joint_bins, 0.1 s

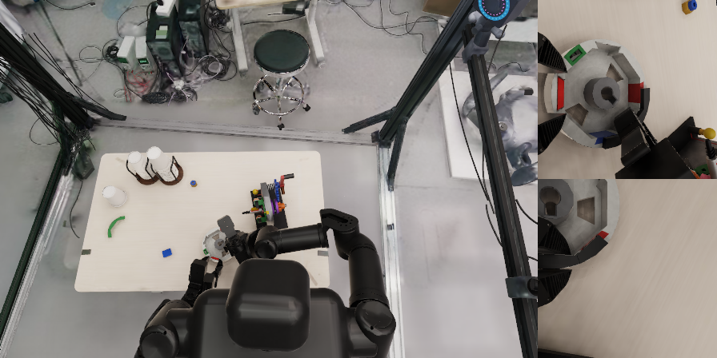R joints 121 -171 -78 -98 -107 16 -67, 320 146 18, 42 26 -87, 52 -86 0, 14. L joints 62 24 2 -146 14 33 5, 217 215 34, 68 -17 -71, -25 -97 0, 40. Camera 48 -5 1288, 38 0 -93, 0 -100 -1

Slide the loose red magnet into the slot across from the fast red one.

128 128 128 128 128 128 128 0 132 128 132 118 130 134 128 112
